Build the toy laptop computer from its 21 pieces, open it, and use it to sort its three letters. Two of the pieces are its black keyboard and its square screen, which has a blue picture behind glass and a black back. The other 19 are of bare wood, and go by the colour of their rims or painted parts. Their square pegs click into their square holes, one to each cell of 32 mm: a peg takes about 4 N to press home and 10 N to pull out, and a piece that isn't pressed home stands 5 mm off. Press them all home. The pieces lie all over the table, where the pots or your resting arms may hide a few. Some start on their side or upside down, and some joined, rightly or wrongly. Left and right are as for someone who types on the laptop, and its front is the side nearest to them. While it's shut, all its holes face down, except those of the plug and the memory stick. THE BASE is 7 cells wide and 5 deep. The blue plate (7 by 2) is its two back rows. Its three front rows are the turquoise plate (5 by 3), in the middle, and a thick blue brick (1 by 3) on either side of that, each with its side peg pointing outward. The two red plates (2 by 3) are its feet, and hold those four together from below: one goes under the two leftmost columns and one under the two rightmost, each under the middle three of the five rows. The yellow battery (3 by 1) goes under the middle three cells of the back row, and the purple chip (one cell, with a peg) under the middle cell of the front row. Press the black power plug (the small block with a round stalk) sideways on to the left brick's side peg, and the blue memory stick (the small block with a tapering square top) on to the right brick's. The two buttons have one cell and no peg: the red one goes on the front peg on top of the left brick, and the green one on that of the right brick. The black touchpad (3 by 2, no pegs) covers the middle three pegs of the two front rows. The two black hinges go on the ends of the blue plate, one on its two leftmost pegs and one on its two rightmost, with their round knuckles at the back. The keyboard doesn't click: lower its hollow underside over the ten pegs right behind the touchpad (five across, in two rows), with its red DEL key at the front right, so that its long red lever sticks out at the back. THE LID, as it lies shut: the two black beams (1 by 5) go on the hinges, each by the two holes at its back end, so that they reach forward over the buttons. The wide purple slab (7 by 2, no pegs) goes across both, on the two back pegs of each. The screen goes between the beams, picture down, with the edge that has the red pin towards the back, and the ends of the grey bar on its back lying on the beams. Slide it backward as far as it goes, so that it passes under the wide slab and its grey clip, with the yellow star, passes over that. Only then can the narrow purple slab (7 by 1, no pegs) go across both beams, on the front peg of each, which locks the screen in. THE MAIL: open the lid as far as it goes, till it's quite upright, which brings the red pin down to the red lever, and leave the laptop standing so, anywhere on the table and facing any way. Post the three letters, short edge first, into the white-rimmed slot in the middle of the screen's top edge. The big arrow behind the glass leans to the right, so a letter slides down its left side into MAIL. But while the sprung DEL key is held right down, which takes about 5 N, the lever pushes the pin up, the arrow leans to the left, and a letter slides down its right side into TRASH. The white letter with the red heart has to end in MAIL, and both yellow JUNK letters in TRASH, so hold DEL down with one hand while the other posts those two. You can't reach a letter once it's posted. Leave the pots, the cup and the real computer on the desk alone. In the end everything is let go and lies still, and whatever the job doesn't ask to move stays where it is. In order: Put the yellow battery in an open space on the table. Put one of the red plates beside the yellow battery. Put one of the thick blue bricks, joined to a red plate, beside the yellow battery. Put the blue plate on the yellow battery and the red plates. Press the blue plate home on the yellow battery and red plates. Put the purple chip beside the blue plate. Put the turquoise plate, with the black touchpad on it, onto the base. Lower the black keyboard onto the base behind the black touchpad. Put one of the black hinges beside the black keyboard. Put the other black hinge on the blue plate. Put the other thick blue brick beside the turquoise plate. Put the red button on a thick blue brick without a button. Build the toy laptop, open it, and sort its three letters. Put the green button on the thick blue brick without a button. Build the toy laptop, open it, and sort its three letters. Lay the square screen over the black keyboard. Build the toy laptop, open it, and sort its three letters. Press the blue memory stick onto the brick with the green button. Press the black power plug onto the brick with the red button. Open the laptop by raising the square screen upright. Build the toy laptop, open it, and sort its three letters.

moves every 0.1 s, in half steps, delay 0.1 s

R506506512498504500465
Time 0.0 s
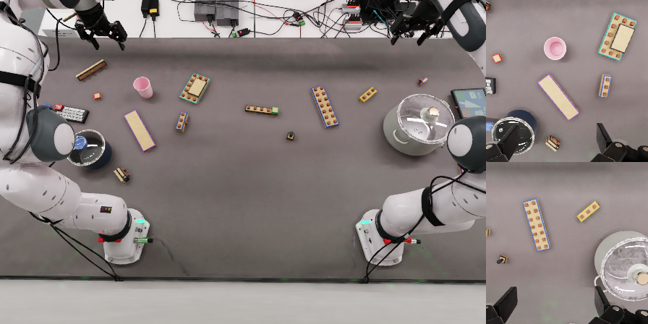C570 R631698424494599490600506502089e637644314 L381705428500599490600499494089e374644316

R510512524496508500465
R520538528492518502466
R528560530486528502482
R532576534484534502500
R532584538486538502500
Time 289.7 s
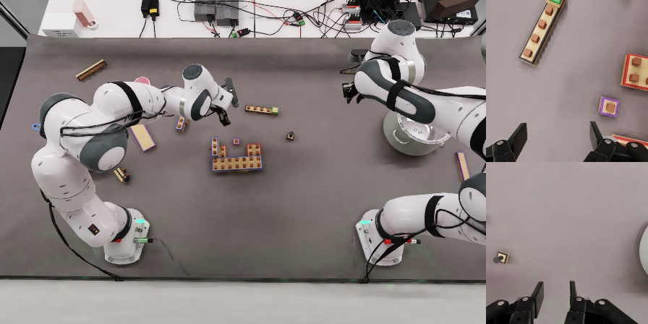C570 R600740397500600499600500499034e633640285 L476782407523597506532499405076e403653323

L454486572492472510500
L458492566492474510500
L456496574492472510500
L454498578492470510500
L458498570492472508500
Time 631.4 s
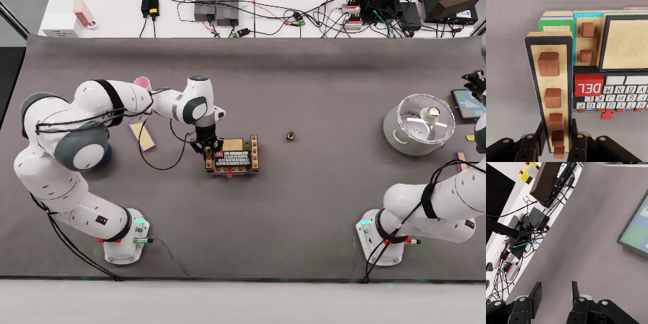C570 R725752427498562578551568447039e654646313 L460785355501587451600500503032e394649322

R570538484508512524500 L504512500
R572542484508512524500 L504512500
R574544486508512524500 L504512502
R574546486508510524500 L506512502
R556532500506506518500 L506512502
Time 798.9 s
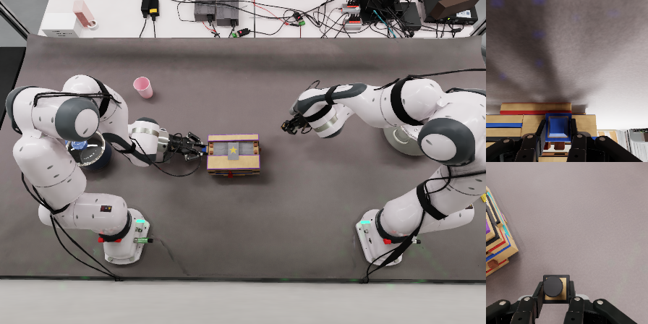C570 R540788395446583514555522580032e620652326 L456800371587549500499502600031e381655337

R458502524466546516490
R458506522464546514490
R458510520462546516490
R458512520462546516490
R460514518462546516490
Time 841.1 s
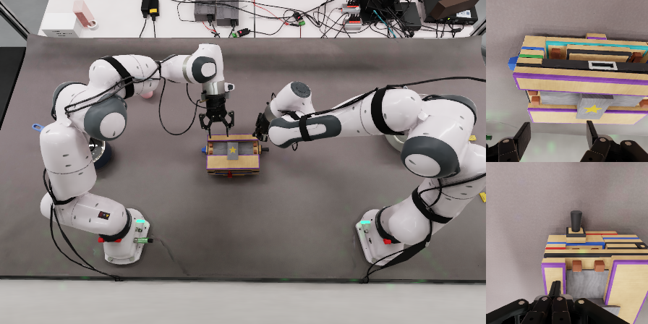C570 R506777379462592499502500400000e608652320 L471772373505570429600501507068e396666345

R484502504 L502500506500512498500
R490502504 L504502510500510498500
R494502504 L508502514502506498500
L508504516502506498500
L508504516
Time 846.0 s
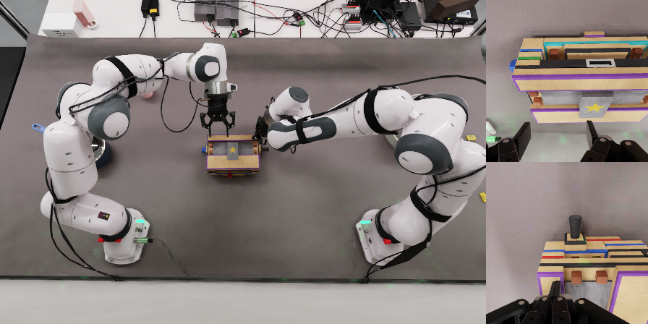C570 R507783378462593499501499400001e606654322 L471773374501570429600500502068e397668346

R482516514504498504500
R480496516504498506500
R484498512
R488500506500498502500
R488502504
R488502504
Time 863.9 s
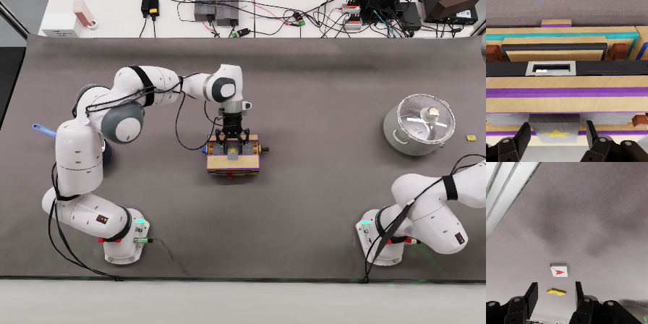C570 R784797358452570553427501432047e709698316 L485786361500571429600501501068e405673347

R500510502
hold
R502496498
R502494496
R502494496
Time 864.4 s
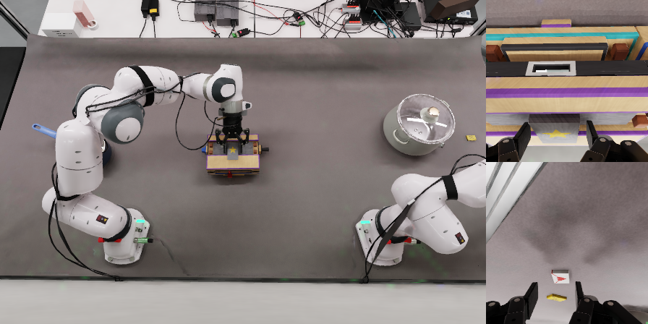C570 R784799359452571552427501431047e709700317 L485786361500571429600501501068e405673347

R502494494
R500496494
R500496494
R500496494
R500496494
R500496494
R500496496
R498496498
R498496500
R496496500
R496496500
R490506504500500504500 L498500500500500500460
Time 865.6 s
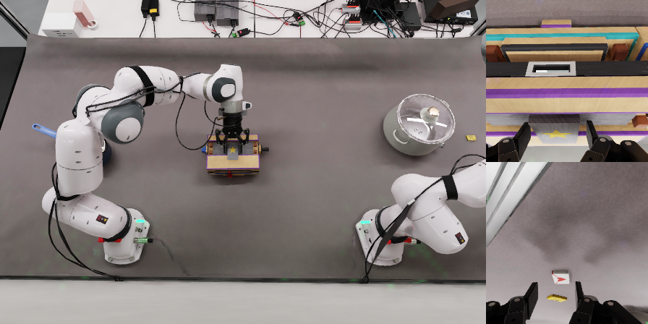C570 R785799358452571552427501432047e710700317 L485786361500571429600501501068e405673347

R484516506500498504500 L498500500500500500460
R478522512500496504500 L498500500500500500460
R474524516500496504500 L498502500500500500460
R474522518500496504500 L498500494502500500460
R474520516 L496498490506500500460
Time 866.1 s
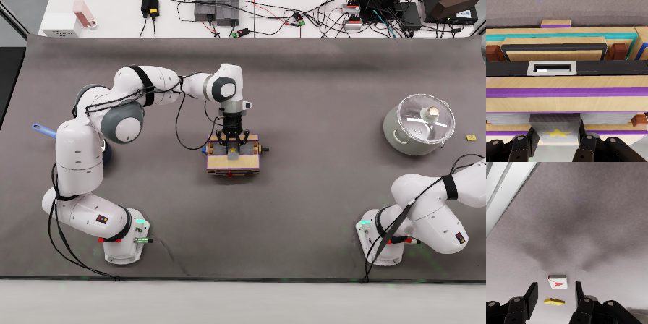C570 R782803360450570551428499431047e709702318 L485786362500571429600501501047e405673347

R478516516502496502500 L496496490510500500460
R482516516 L496494488512500500490
R486514516504498498500 L496492486516500500490
R490512514 L496490484520500500490
R492508512 L494486482522500500490
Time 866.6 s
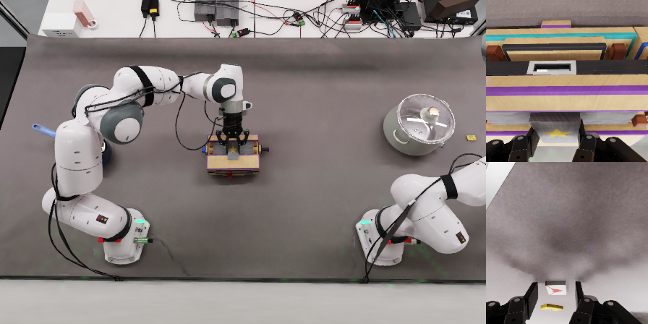C570 R780806363449571549429498430047e709703320 L485786362500573432600501501047e405671345

R492504510 L494484480524500500490
R492502506 L494482478524500500490
R492502504 L494480476526500500490
R492502504 L494480476526500500490
R492502504 L494480474526500500490
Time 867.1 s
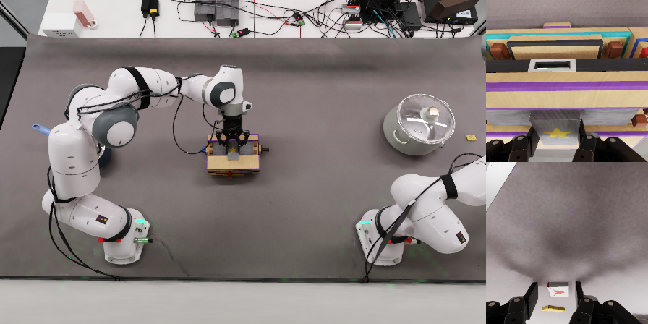C570 R780806363449571549429498430047e709703320 L485785361499580440600501501047e404666341

R492502504 L494480472526500500490
R492502504 L494480472526500500490
R492502502 L494480472528500500490
R492502500 L494480470528498500490
R494502498 L492480470528498500490
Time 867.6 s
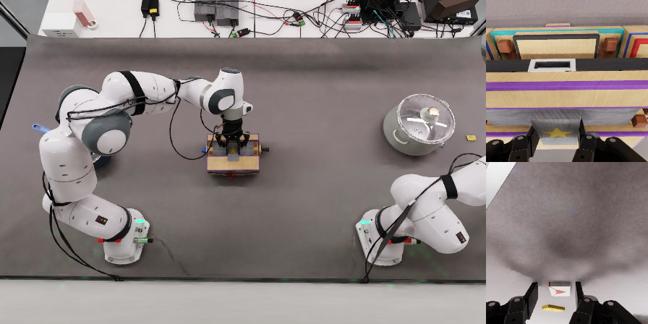C570 R780806364449570550430500429047e709703320 L485783360499587451600501500047e403660334

R494502498 L492482470528498500490
R496502496 L492482470528498500490
R496502496 L492484468528498500490
R496502496 L492484468528500500490
R496502496 L492484468528500500490
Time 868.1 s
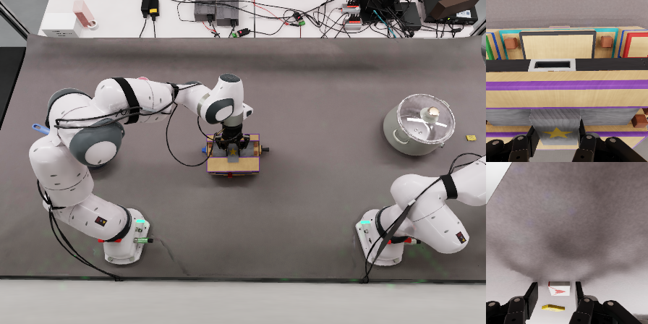C570 R780806364449570550430500429047e709703320 L485781358499593464600501501047e401654326

R496502496 L492486468528500500490
R496502496 L492486468528498500490
R496502496 L492488468526498500490
R496502496 L492488468526498498490
R496502496 L492490468526500498490
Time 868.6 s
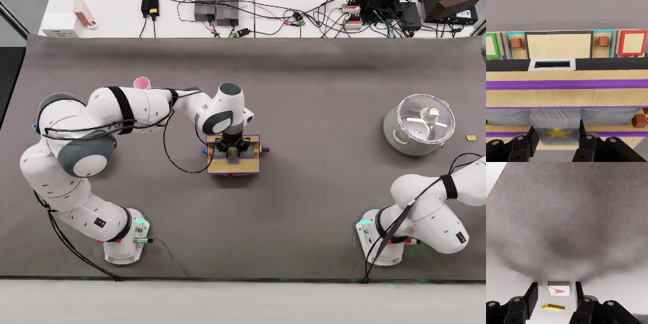C570 R780806364450570551429500429047e709702320 L485780356498597477600502501047e400650319

R498502496 L492490468526500498490
R498502496 L492492468526500498490
R498502496 L492492468524500498490
R498502496 L492494470522500498490
R498502496 L494494470522500498490
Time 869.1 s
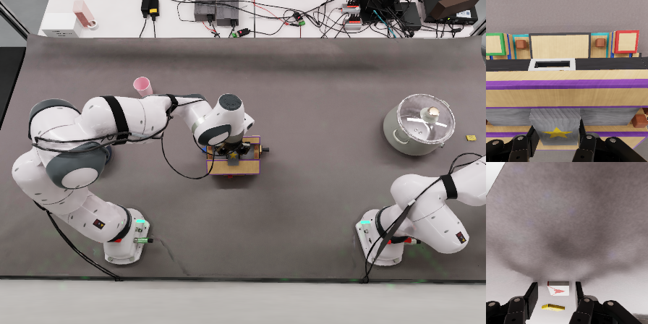C570 R779806364450570551429500429047e709702320 L485778354498600490600502501047e398647312

R498502496 L494496470522500498490
R498502496 L494496470520500498490
R498502496 L494496470520500496490
L494498472518500496490
L494498472516500496490
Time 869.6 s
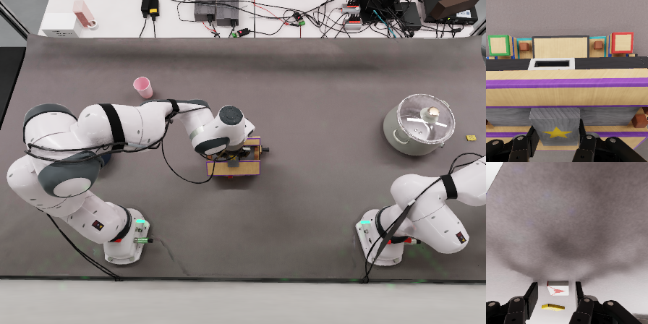C570 R779806364450570551429500429047e709702320 L485778352498600502600502502047e397645308

L496498472516500496490
L496498474514502496490
L498498474514502496490
L498498476510502496490
L498500478506502496490
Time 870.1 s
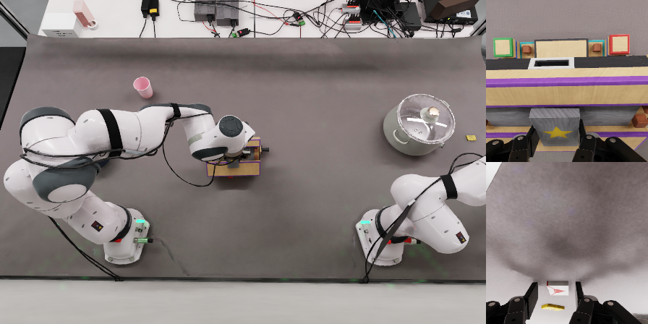C570 R779806364449570551429500429047e709702320 L485777351497600509600502502047e396645306

L498500480504502496490
L498500480
L498500480
L498500480
L498500480
L498500480
L498500480
L498500480
L498500480
L498500480
L498500480
R500502496498500498460 L498500486504500498490
R500502496498500498460 L498498492506500500490
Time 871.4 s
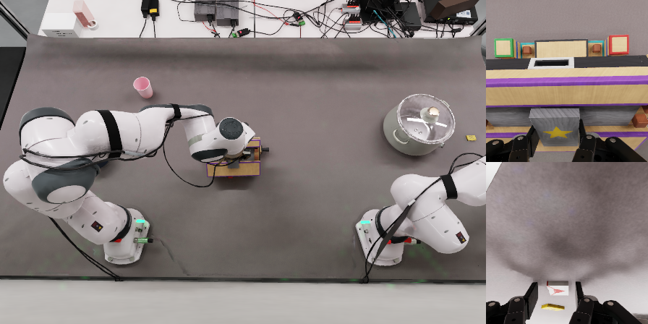C570 R779806364449570551429500429046e709702320 L485777351497599510600503502047e396645305

R500502498498500498460 L498498488510500500490
R502504502500500498470 L498498486514500500490
R502504504498500500477 L498496482516500500490
R502504504498500500477 L498496480518500500490
R502504504498500500477 L498496476520502498490
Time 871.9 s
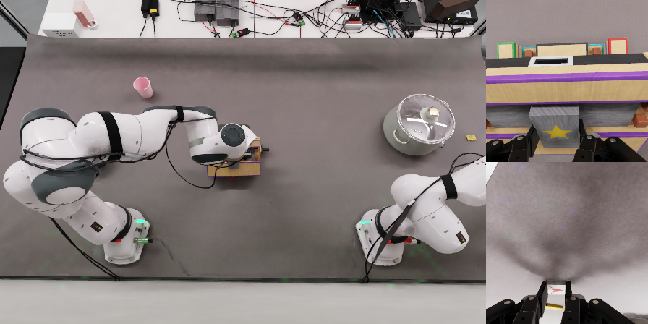C570 R779806363450570551429500429024e709701320 L486777351496598517600504503047e397644305

R502504504 L498494474520502498490
R506484506500500498490 L496494470520502498490
R510464506500500496490 L496496470520502496490
R510448508 L498496468522502496490
R508432508 L498496466522502496490
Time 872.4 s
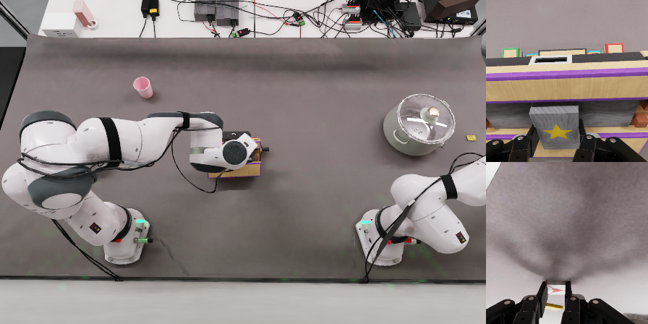C570 R780805363450570551429501429024e708700320 L486776349495595531600504503047e397644302

R502428508 L498498466522502498490
R496432506500500502490 L498500464522502498490
R490446506 L498500464522502498490
R488458504498500506490 L498502464522502498490
R488466506498500506490 L498504464522502498490
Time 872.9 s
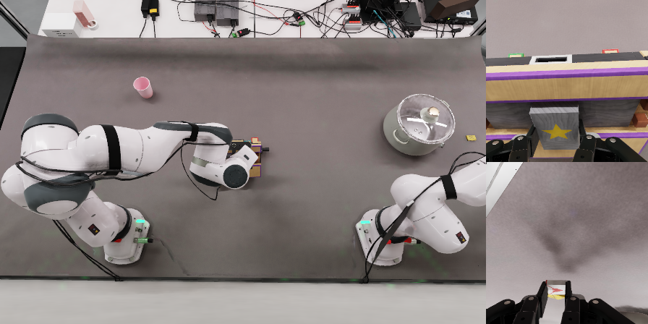C570 R781799363452571551429503429024e707697319 L486776346495589546600504504047e397644300

R490470506498500506490 L498506464522502498490
R490468506498500506490 L498506466522502498490
R492468506498500506490 L498508466520502498490
R492466506498500506490 L498510468520502498490
R494466508498500506490 L498512468520500500490
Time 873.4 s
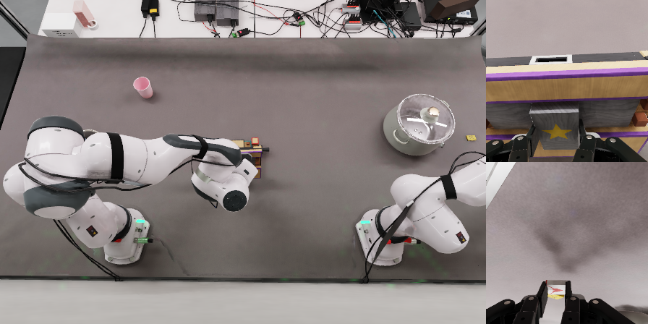C570 R780799363451571551429502429024e707696319 L486776343495580559600503503047e399644299

R494466508498500506490 L498512468520500500490
R494466508 L498514468520500500490
R494466508 L498514470520500500490
R494466508 L498516472518500500490
R498470506 L498516474518500500490
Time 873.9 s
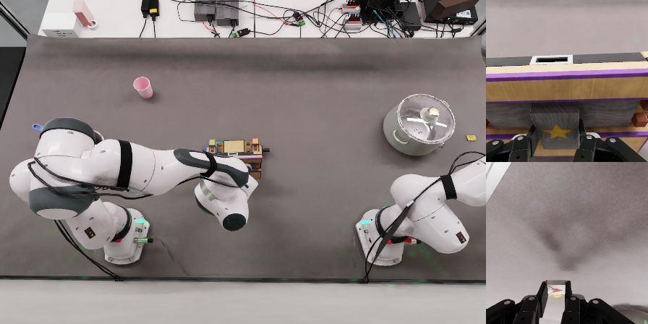C570 R779798363450570551430502429024e707696319 L486776340496571571600502503047e403646299

R502478504 L498516476518500502490
R504490502 L498516476516500502490
L498516478516500502490
R502504498 L498516480514500500490
R502504498 L498516480514500500490
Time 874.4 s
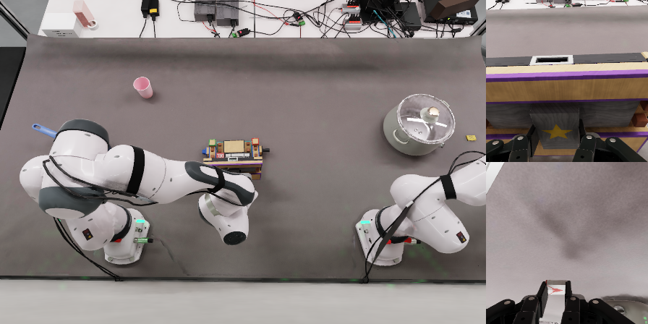C570 R779795364450570551429500429024e706694320 L486777338496561579600502504047e408648299

R504504498 L498512482512500500490
R504504500 L498510486512498500490
R504504500 L498508488508498500490
R504504500 L498508490
R504504500 L498506492
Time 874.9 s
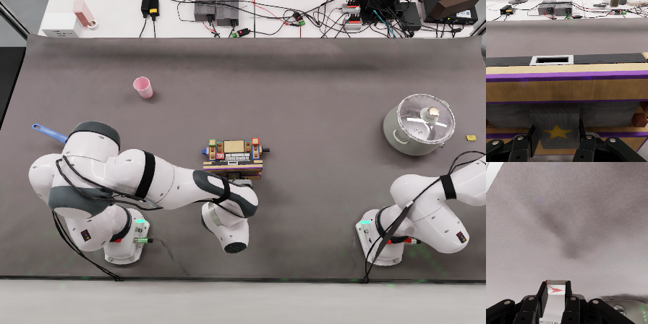C570 R779794364450570551429500429024e706694320 L486778336496556583600502504047e412650299

R504504500 L496506494
R504506502 L496506494
R502506502 L496506494
R502506502 L496506494
R502504500 L496506494
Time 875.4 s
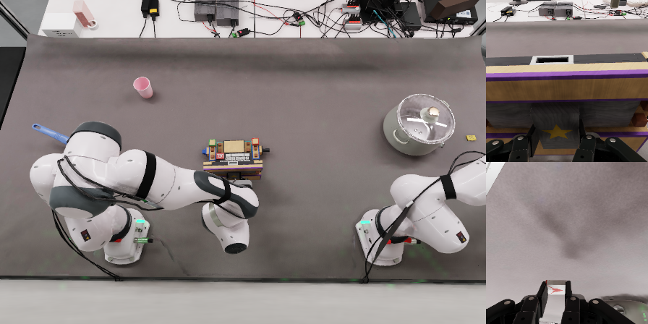C570 R779795364449570550429500429024e706695320 L486778336495556583600502504047e412650299

R502504500 L496506494
L496506494
L496506494
L496506496
L496506496
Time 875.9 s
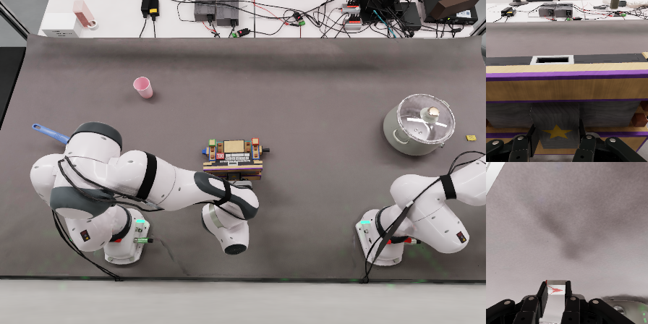C570 R779795364449570550429500429024e706695320 L486778336496555583600501504047e413650299

L496506498
L496506498
L496504498
L496504498
L496504498
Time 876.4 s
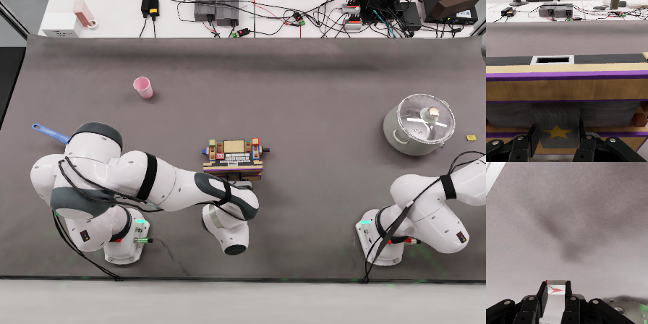C570 R779795364449570550430500429024e706695320 L486778336496555583600501504047e413650299

L496504498
L496504498
L496504498
L496504498
R500470510502500498490 L496504498498500502521
R502440518502498496490 L496504498498500502521
R500414524504498494490 L496504498498500502521
R498414524504498494490 L496500502500500502514
R486412528502496496490 L498492508
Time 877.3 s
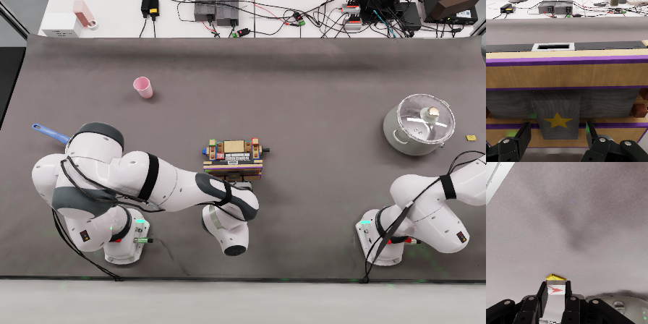C570 R780788367450571550431502428024e705693320 L486780334496556582600502504068e413651299

R472414530498494498490 L500484512
R462420532496492500490 L502480512
R450424538492490500490 L502480512
R440430542492488502490 L502480512
R434434544490488502490 L502480512
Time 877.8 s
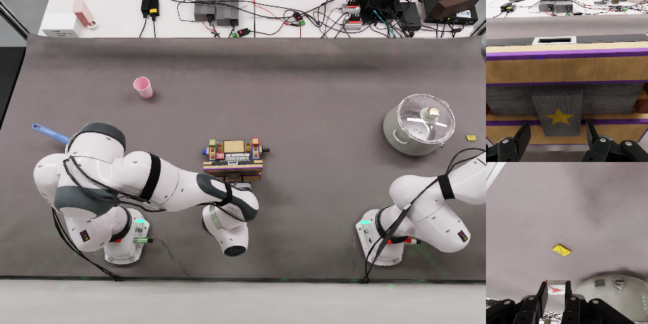C570 R776773374448572546435501424024e701686323 L486781334495557582600502504069e414651299

R428442544490486502490 L508470506504502498500
R426448544488486502490 L514458500
R422450544488486504490 L520448494504502494500
R440464528492490502490 L518448496504502494500
R438468528492490502490 L514432490506502494500
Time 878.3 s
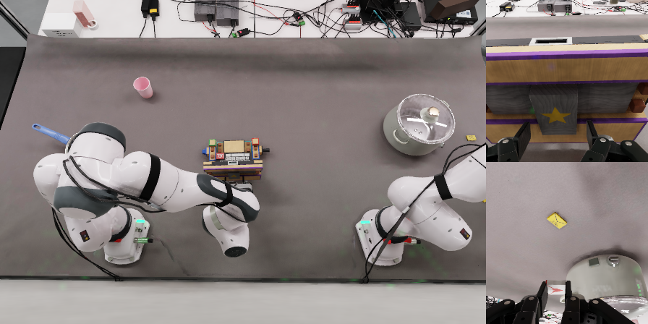C570 R765764385443574536442495419024e695681327 L488780332497557582600501504069e413651298

R434468528492488502490 L512418486508502494500
R424464534490486502490 L512406482510502492500
R438470526492488500490 L508414488510502494500
R434470530492488500490 L504398492510500494500
R430470530490486500490 L500388496510498494500
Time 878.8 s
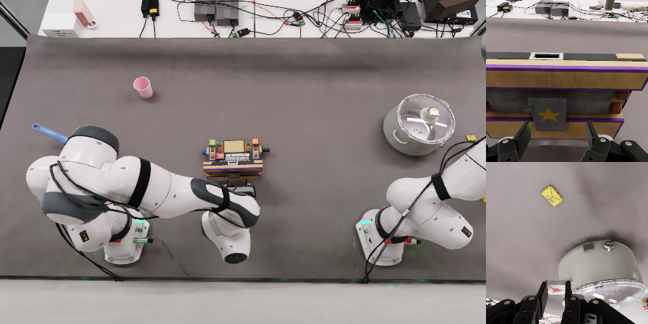C570 R755759393440575527449490415024e690679331 L490772328500556583600495504069e409648295

R422468532490486500490 L498372500510498494500
R434472526492488500490 L498382502510500496500
R428472528492486498490 L496384508504500496500
R422472528490484498490 L494388512500498496500
R414470532490482498490 L494388516496498496500
